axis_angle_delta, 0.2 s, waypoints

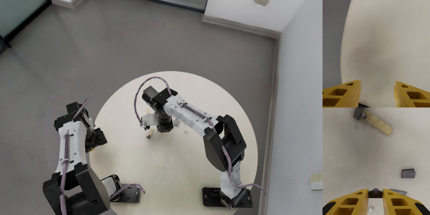R 279 40 70, -2 -1 -100, 99 15 -2, 14. L 178 322 83, -2 -1 -100, 51 -86 0, 34. Camera -22 43 835, 46 2 -89, 4 -100 0

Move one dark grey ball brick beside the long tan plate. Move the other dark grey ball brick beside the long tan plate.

right position: 0.7 3.2 0.5; rotation: 0.02 -0.03 1.00 26.5; gripper: 0.9
left position: 0.0 0.1 0.2; rotation: 0.39 -0.72 0.57 0.5; gripper: 3.4
